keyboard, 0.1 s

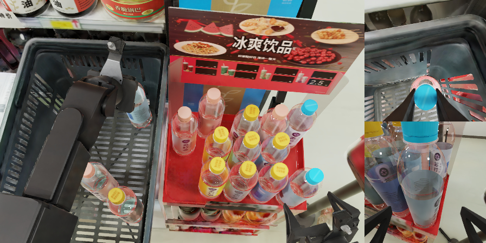R 271 759 138, -24 34 91, 97 1 25, 99. L -122 676 382, 23 75 62, 95 -4 -30, 28. Camera 870, 0 92 40, 100 0 0

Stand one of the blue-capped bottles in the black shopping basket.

R> x1 L> d1 r1 x28
